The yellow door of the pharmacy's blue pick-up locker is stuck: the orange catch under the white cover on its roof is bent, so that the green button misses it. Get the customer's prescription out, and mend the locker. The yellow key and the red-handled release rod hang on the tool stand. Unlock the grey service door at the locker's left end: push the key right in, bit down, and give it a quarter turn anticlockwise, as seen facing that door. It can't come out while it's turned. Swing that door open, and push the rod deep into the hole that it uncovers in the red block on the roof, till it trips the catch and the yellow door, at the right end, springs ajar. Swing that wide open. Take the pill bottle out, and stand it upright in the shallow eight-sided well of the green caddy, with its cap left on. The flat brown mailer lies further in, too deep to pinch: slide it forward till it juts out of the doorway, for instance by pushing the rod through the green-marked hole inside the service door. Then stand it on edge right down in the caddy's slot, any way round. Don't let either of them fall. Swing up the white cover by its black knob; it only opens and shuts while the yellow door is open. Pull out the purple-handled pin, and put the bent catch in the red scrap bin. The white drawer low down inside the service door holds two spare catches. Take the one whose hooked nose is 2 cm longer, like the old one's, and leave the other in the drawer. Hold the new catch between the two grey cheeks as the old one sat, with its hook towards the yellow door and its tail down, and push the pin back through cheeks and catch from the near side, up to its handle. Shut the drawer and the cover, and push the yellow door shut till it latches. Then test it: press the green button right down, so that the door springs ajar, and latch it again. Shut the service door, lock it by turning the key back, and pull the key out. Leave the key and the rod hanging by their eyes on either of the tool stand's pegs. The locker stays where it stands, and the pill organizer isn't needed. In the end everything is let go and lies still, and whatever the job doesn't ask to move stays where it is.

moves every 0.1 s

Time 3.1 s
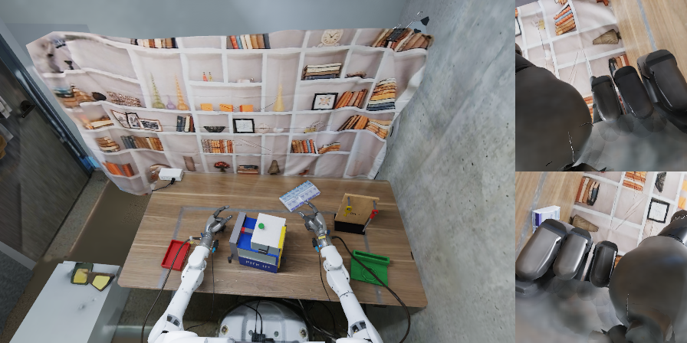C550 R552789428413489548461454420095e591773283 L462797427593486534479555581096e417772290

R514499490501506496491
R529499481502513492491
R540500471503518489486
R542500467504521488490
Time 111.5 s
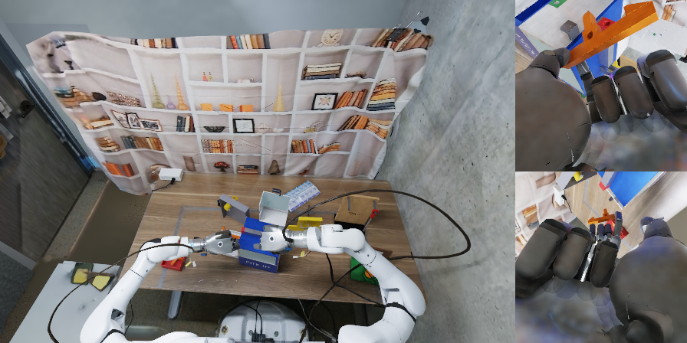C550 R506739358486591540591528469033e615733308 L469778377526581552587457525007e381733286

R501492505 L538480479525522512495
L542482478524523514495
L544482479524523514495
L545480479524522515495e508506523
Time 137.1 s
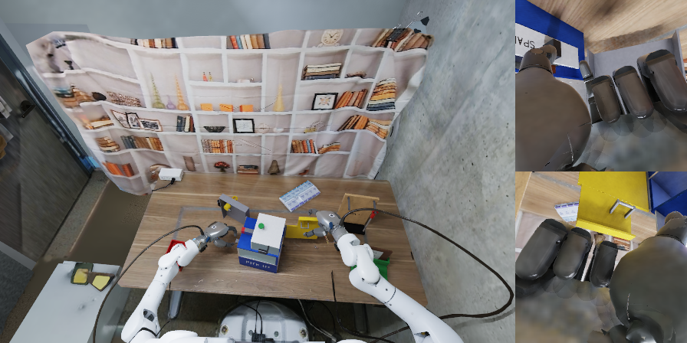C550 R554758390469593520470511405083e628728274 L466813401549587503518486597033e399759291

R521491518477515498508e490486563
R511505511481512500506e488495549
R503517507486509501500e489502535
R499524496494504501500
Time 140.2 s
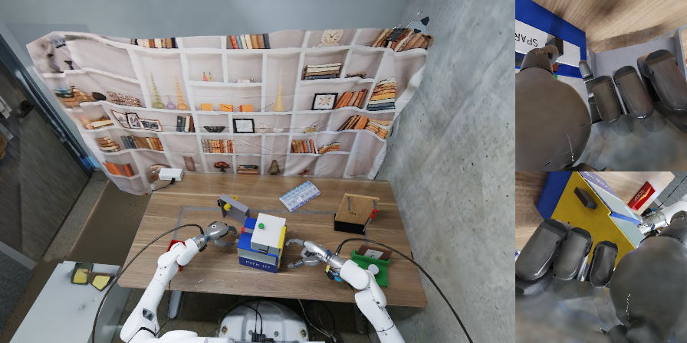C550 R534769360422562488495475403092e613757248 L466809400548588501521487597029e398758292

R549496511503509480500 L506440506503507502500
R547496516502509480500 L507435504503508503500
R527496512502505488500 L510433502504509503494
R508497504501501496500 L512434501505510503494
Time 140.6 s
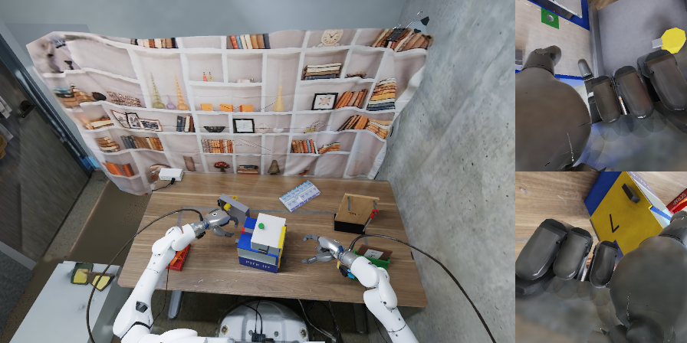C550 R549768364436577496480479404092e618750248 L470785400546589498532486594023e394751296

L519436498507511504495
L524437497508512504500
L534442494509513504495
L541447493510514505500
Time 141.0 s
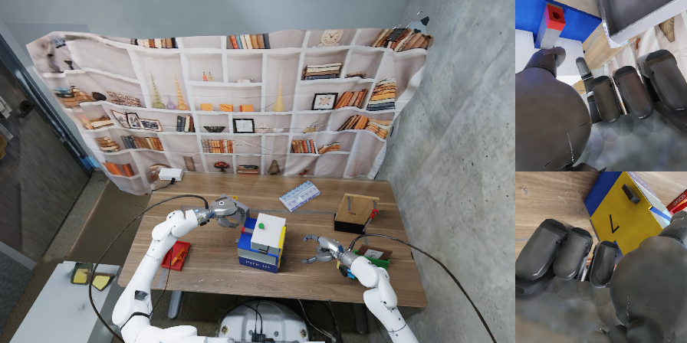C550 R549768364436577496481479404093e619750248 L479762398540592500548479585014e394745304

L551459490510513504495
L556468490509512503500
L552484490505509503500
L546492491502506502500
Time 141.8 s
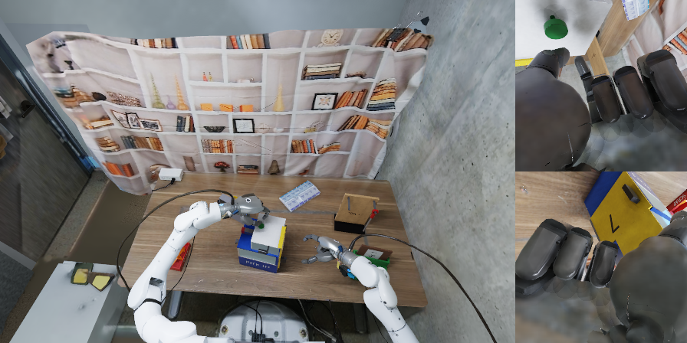C550 R549768364436577496481479404093e619750248 L503752393535593503562474574008e402745315

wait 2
L501509499
L501518499
L501520498
L501517499
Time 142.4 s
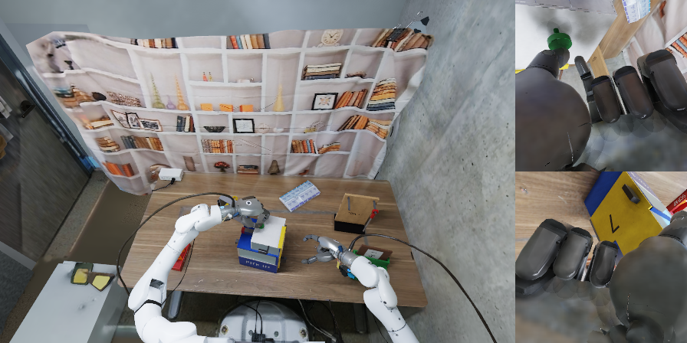C550 R549768364436577496481479404093e619750248 L503756393535594503562474574008e402747314

L501514499
L500513499
L500510499
L500507499
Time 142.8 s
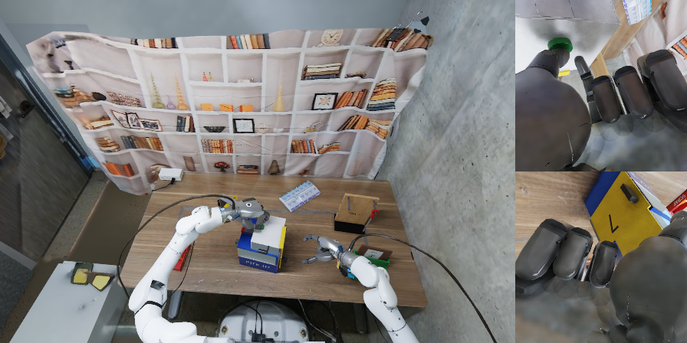C550 R549768364436577496481479404093e619750248 L503760393536593503562474574008e403748313

L500504499
L500503499
L500503499
L500503499
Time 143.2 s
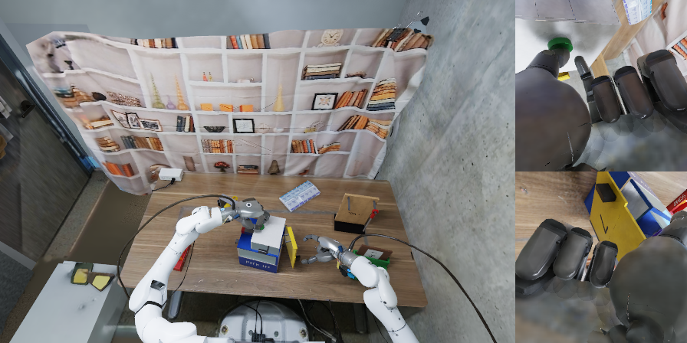C550 R549768364436577496481479404093e619750248 L503760393536593503562474574008e403748313

L500503499
hold
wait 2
L500484499
L500468500
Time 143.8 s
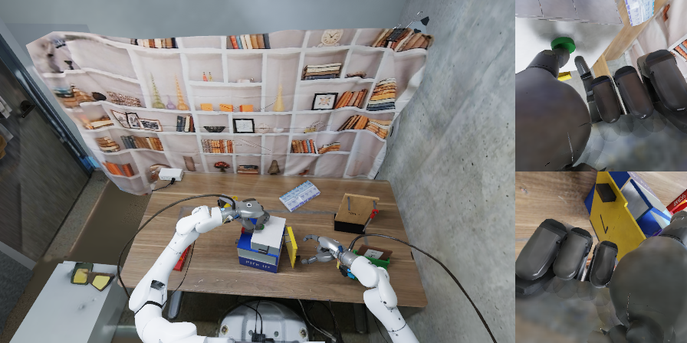C550 R549768364436577496481479404093e619750248 L503760392535594501562476574008e403748313

R488501493500498505500 L485465509498495496500
R476501486500495511500 L468472518495490492500
R467503486498493514500 L449490524491486490500
R467504491497494514500 L440502526489484488500
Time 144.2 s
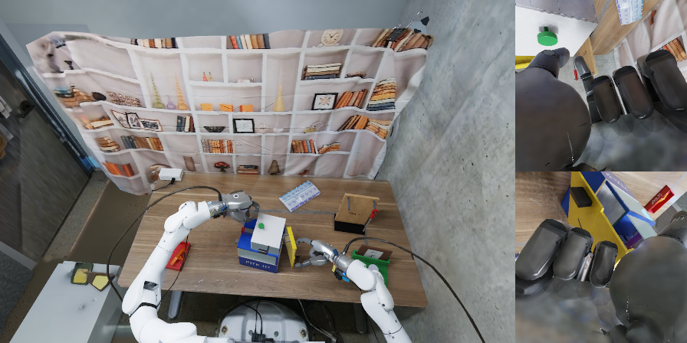C550 R541767360428569491489477403093e616754246 L494750397544590498553477582008e399745311

R473502496498496511500 L436512526488482488508
R479502499499497509500 L436516524489482489508
R485501501499498506500 L438521524490483489508
R487501501499498505500 L440523525490482489505
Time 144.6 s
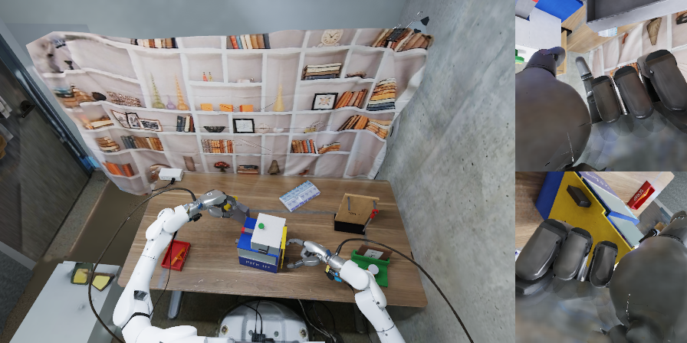C550 R531768359420558487498475403093e613758248 L468758408560580495526486596016e394746303

R489500501499498504500 L443527526489482488507
R489500501499499503500 L445529527489481488505
R494500501 L450532531488480487507
R497500500 L455534533488479487505
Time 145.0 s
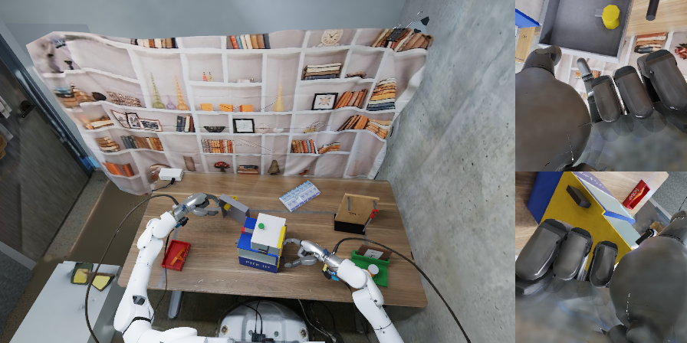C550 R529768360419556485499474404093e612759250 L448770420573569500499501600024e395750300

R497500500 L463537538487479487507
R498500500 L469538541487479487505
R498500500 L480537545488480489506
R498500500 L488536548488481490505
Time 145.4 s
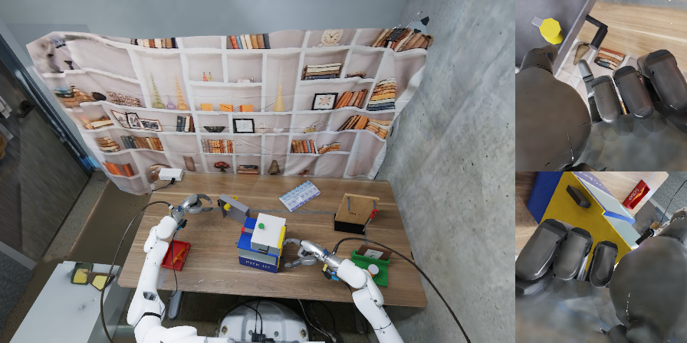C550 R529768360419556485499474404093e612759250 L437789436581558510472523593031e403754306

R498500500 L498529543490485493505
R498500500 L503523539493488495500
R498500500 L502507525497493497500
R498500500 L500497511
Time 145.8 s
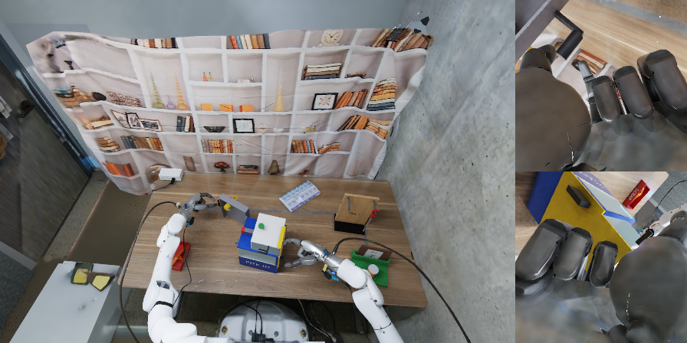C550 R529768360419556485499474404093e612759250 L439799447582555515462534586034e411754315

R498500500 L497492505
R498500500 L497493504
R498500500 L497493504
R498500500 L497493503
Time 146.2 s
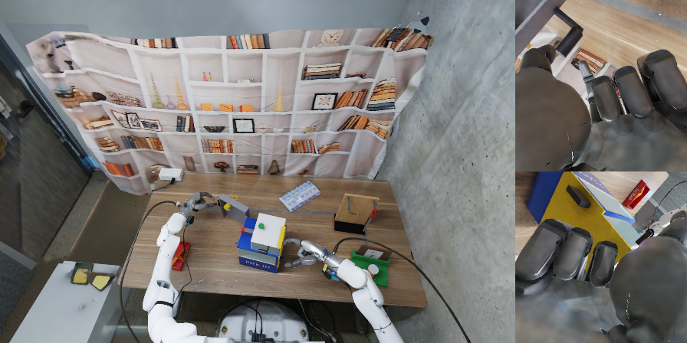C550 R529768360419556485499474404093e612759250 L439798448582555515462534586034e411754315

R498500500 L498494503
R498500500 L498497502
R498500500
R498500500
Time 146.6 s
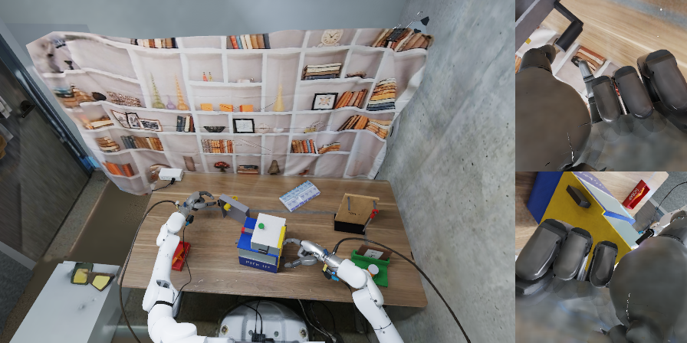C550 R529768360419556485499474404093e612759250 L438797448582555516461533586034e411754316

R498500500
R498500500
R498500500
R508499498501501498500 L509505502
R518499496501502495500 L517511504
R531492488501503493500 L522514503
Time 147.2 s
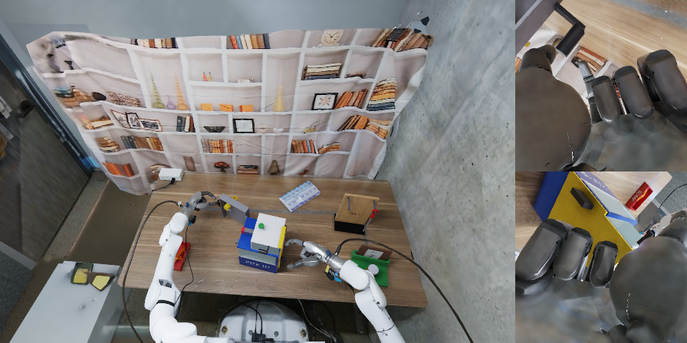C550 R531768359420558486498474403093e613758248 L440798449582554517461533586034e413754316

R538485481502504493500 L520513503
R540481477502504494500 L511507502501501500465
R540481476501504494500 L505503500501501500465
R525488487501503496500 L500502500500500501487
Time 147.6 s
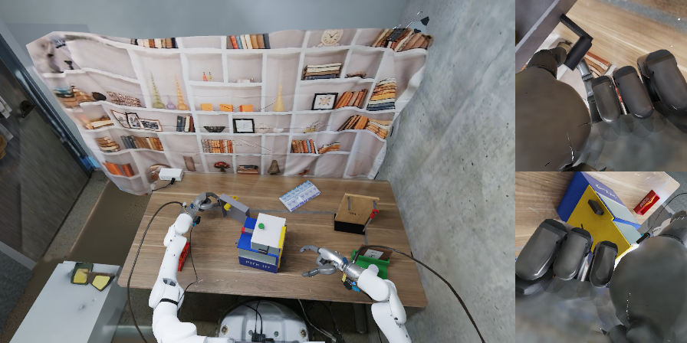C550 R546761349425566490492475403093e612753235 L446801450583554516462532587014e416755318

R511495497 L499502500499500501488
R502499499 L499502500499500501488
L499502500
L498502499
L498501499
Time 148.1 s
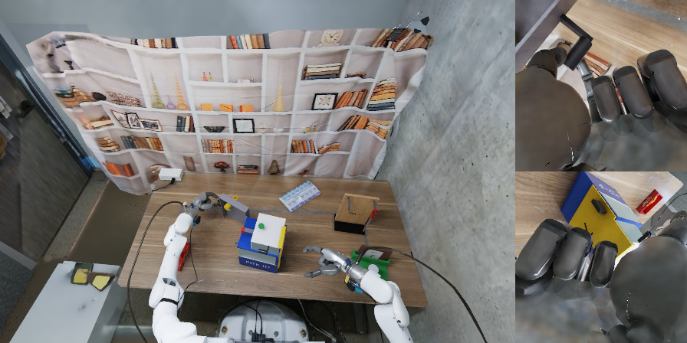C550 R547760348426567491491476403093e612752233 L446801450582555516462532587014e416755318

L499501500
hold
hold
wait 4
L491501487
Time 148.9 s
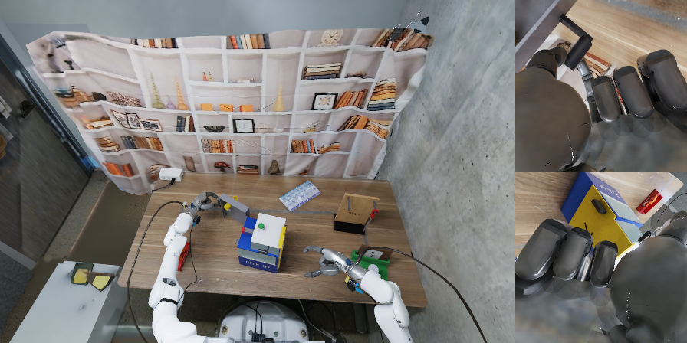C550 R547760348426567491490476403093e612752233 L446801450582555516462532587014e416755318

L482501473500498500490
L478501460
L479501453
L484501448
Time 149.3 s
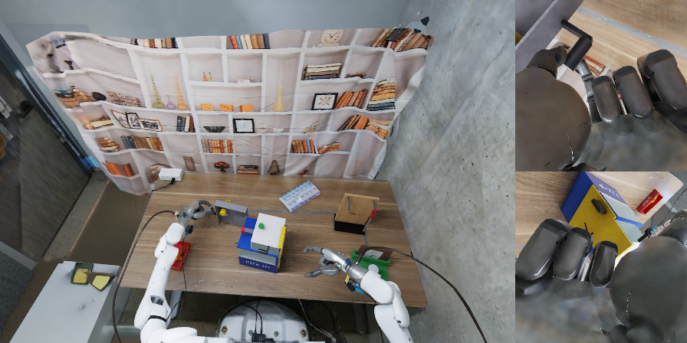C550 R547760348426567491490476403093e612752233 L437801435582555517460532586014e405759300

L488501445
L495501443500499500490
L500501443
L507501443
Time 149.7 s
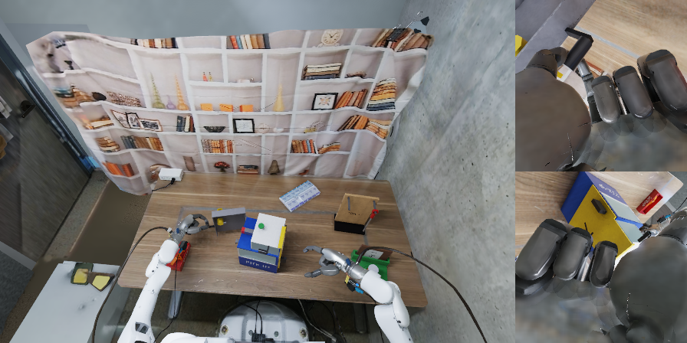C550 R547760348426567491490476403093e612752233 L434801417582555519459532585014e396760281

L513501443
L520501444500500499490
L525502445
L532502448e495487456
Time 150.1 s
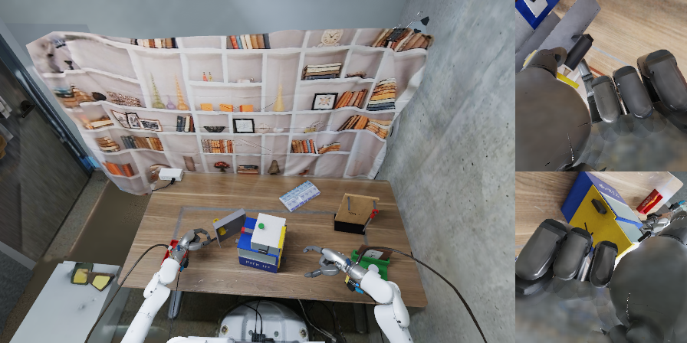C550 R547760348426567491490476403093e612752233 L439801394581555521457531585014e392757260

L537502451499500499490e497487461
L543502455
L547501458
L545501466498502498490
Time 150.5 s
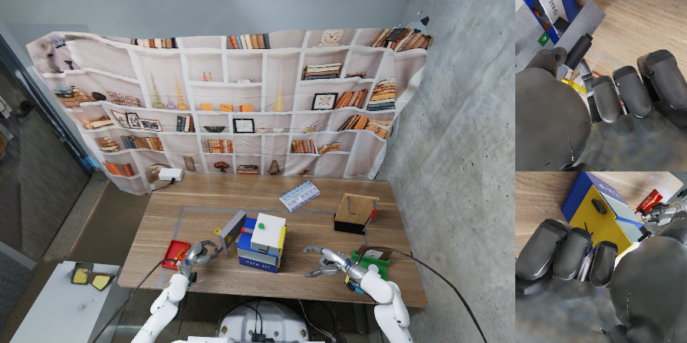C550 R547760348426567491490476403093e612752233 L450801380579556523455530584014e392754248

L543502472498502497490
L536502480499502497490
L531502485499502497490
L522502491
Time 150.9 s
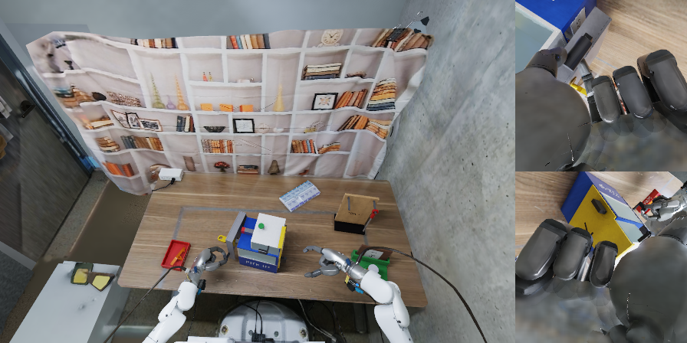C550 R547760348426567491490476403093e612752233 L460801373580555522456531584014e393754244

L517501494
L513501496
L511501497
L507501499499500499521
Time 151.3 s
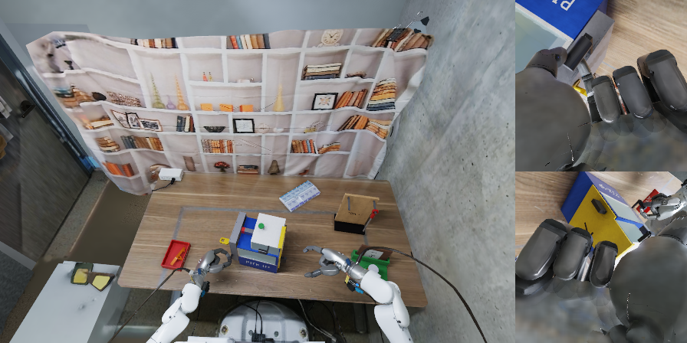C550 R547760348426567491490476403093e612752233 L465801371581555521457532585014e394755244

L503501500499500499521
L502501501499500499515
L504497500
L504496500
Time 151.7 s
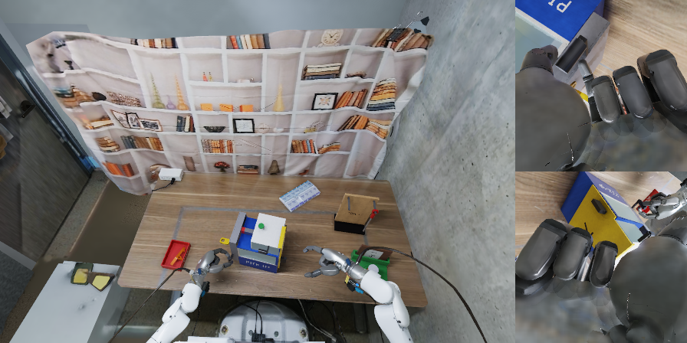C550 R547760348426567491490476403093e612752233 L464802371581556520456532584030e394755244

L505496499
L504496500
L503497500
L502498500
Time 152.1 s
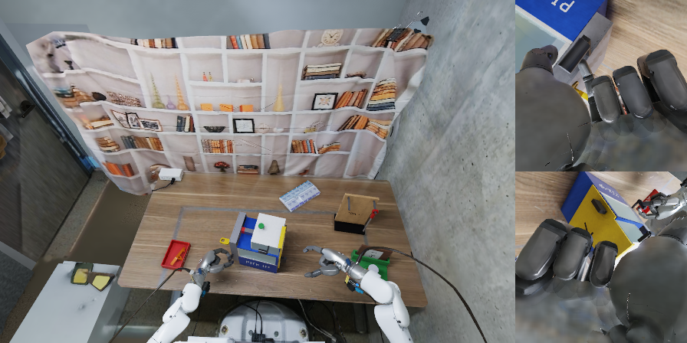C550 R547760348426567491490476403093e612752233 L465802371581555520457533584030e394755244

hold
hold
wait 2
L487491497498500500500
L473483494497501499500
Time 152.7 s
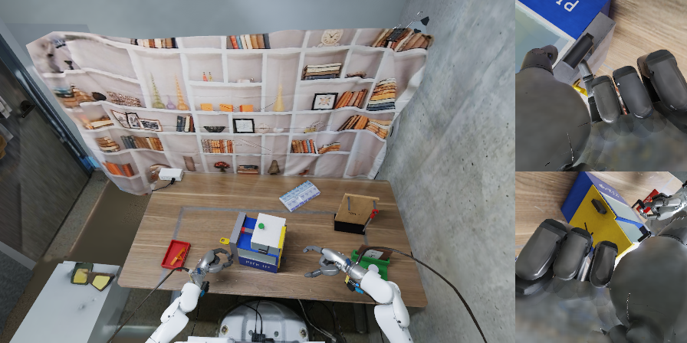C550 R547760348426567491490476403093e612752233 L465800370582554519458535584030e394754243

L467485498489504498500
L471491503480506497500
L471491512476508498500
L470490518475509498500
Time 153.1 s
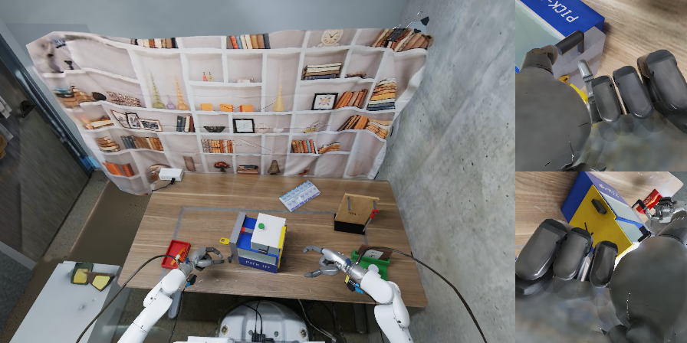C550 R547760348426567491490476403093e612752233 L454797369586550492471563572030e386745253

L468492524474510498500
L470493528473510499500
L472494533473510499500
L476494535472510499500
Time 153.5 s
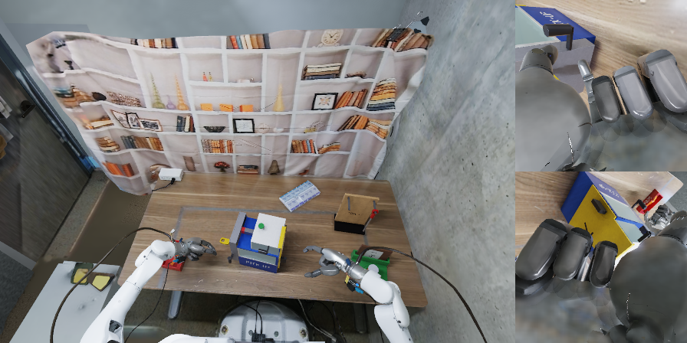C550 R547760348426567491490476403093e612752233 L446796376584539462482586547030e382737282

L487494539469511498500e528500605
L496491546466513497500e546495622
L514488548469513497500e555488620
L527486547473512499500e563478615
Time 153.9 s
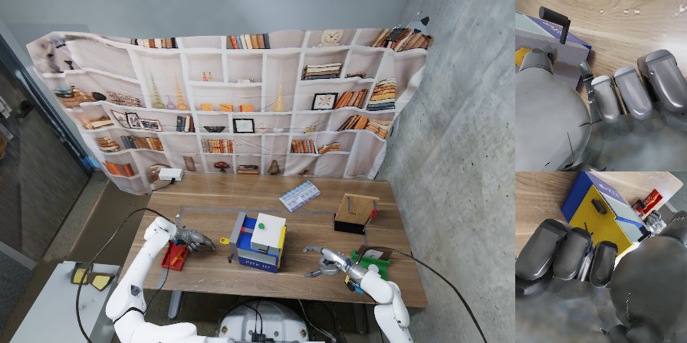C550 R547760348426567491490476403093e612752233 L446799385580521443489597520030e392738307

L523483537482509501500e549476583
L512484525492505503500e529480547
L500490514
L495499503
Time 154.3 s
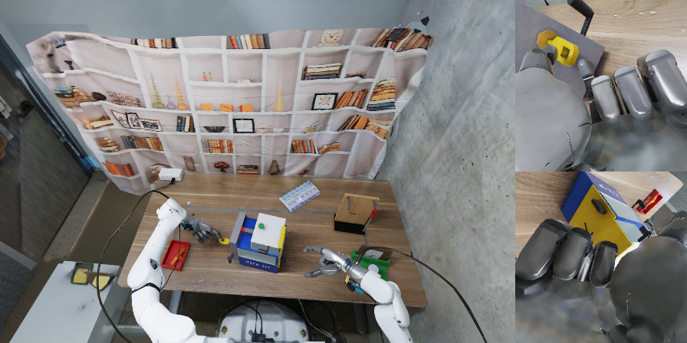C550 R547760348426567491490476403093e612752233 L452794393575516436488599511030e403733325

L497502500
L497501500
L497501500
hold
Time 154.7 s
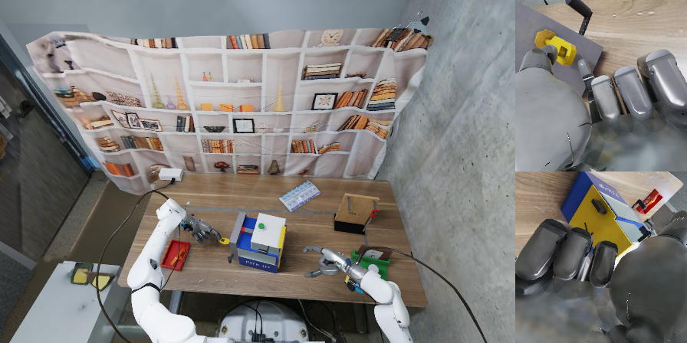C550 R547760348426567491490476403093e612752233 L451795393575516436488599510030e403733325

hold
hold
L508501498
L517501496
L522501495
